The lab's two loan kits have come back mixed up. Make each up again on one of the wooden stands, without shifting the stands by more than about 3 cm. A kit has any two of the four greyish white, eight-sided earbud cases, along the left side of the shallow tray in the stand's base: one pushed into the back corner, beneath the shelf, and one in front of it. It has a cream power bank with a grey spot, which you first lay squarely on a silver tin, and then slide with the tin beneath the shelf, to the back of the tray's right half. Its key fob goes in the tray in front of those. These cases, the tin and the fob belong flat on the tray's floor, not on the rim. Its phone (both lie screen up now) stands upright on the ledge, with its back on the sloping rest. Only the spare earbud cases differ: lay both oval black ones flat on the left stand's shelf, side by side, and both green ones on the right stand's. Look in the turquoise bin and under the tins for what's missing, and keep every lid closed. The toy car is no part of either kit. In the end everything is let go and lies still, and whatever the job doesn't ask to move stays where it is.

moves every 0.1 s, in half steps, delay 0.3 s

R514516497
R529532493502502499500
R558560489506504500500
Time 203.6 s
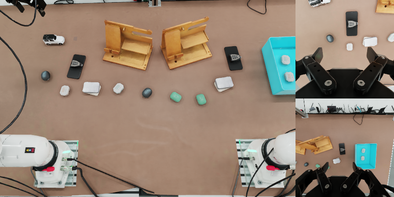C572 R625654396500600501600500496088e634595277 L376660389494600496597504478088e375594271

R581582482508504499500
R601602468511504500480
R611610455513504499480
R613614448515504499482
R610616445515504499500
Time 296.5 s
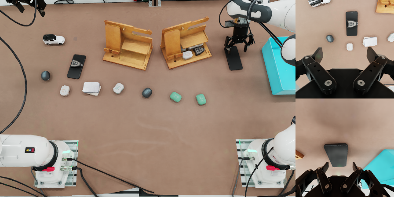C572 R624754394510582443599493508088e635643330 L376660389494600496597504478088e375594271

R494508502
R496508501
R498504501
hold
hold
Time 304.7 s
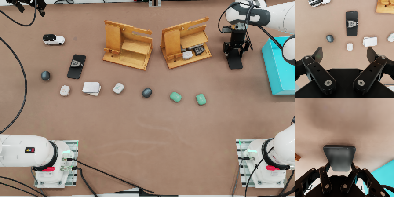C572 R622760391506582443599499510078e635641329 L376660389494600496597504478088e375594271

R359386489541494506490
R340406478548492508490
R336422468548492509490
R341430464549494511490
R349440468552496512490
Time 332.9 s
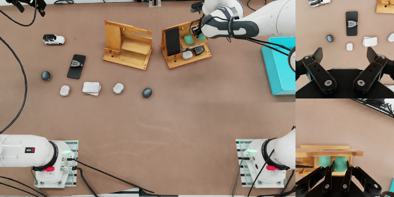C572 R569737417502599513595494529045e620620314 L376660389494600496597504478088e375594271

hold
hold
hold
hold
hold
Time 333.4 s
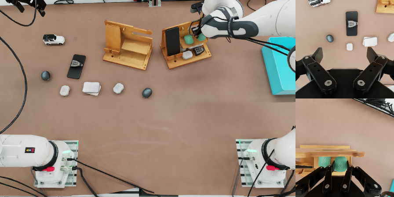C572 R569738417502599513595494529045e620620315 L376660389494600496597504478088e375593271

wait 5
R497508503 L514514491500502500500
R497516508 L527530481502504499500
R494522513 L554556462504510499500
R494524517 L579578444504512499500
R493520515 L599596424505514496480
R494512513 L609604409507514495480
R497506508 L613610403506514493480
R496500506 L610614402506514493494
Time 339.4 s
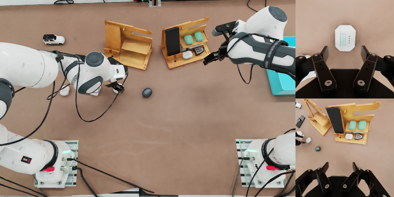C572 R568710358469595509587525542088e627592255 L447752342504600506582500443068e391599283

L502556499497502499500
L504556500
L507540502
L508526503
L508514505
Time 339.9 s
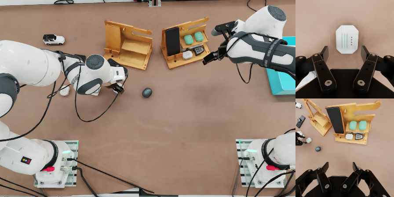C572 R568710359468595508587526542088e627592256 L446756343504600507581501442068e392601287

L508508505
L507508506
L506508504
L505508502
L503508501
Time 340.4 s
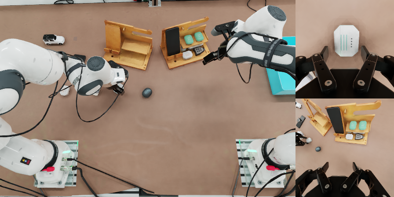C572 R568710359468595508587526542088e627592256 L446760343504600506581500441068e394603290

L503506501498500501460
L501504502498500501460
L500500500500500500460
L498498501500500500460
L497498499501500502460
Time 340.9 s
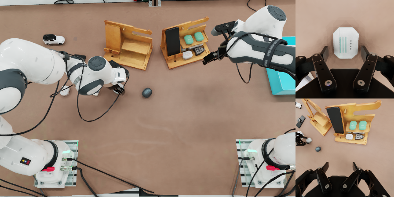C572 R568710359468595508587526542088e627592256 L447761343504600506581500441061e394604291

L497498499501500502460
L497498499500500500460
hold
L497498497
L497498497
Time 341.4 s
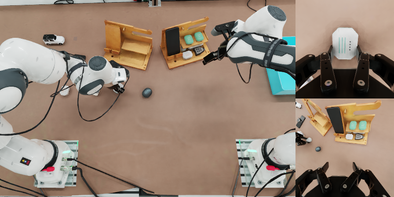C572 R568710359468595508587526542088e627592256 L447761343504600506581500441046e395604291

L497498497
L497498497
L497498497
L497498497
L497498497
L497498497
L497498497
L497498497
L497498497
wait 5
L504474499
L504450499
L504418528504494500490
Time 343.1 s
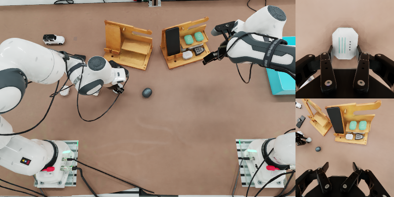C572 R568710359468595508587526542088e627592256 L446761343504600506581500442046e394604291

L505392558510488503490
L509400608519476504490
L519418647526468505490
L527456674528460506490
L532492687529456508490
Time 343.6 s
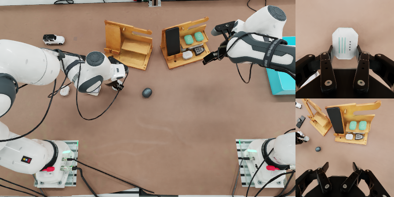C572 R568710359468595508587526542088e627592256 L447751346504600508583501445046e392601286

L538534672523464509490
L540566656516472509490
L538580622509484507490
L531580599507490506490
L523558571504496505490
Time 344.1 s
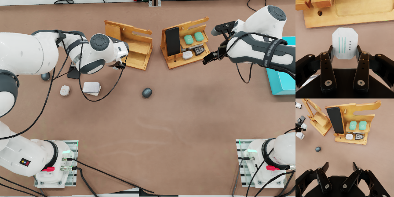C572 R568710359468595508587526542088e627592256 L448740371498597523593510465046e392601287

L517534549506498504490
L512516536506500504490
L510506531506500504490
L506504528506500504490
L506506526507500506490
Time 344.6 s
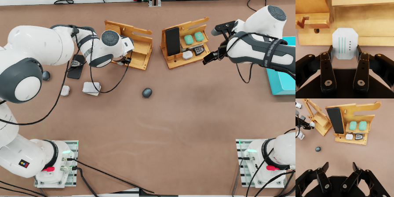C572 R568710359469595508587525542088e627592256 L452751384496597524595511472046e399611300

L504510522506498504490
L506512515
L505512507
L501508504
hold
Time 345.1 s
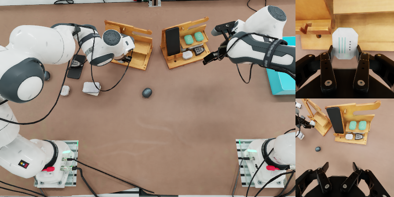C572 R568710359469595508587525542088e627592256 L452751387494596527595513472046e400612300

L498496501
L497494499
L499494496
L499494496
L499494496
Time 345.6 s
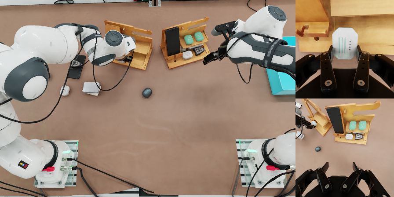C572 R568710359469595508587525542088e627592256 L453753388494596527595514473046e402613302

L499494496
L499494496
L499494496
L499496496
L498496494
L496498495
L495500493
L495502493
L498502494
hold
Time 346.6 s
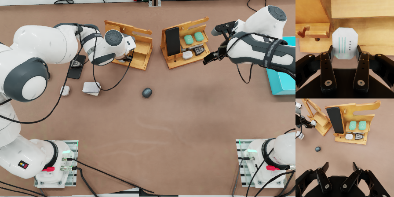C572 R568710359469595508587525542088e627592256 L453752388494596527595514473046e402613301

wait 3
L502508506
L504518509
L505526513
L505534519
L507532519
L508528521
L509522522
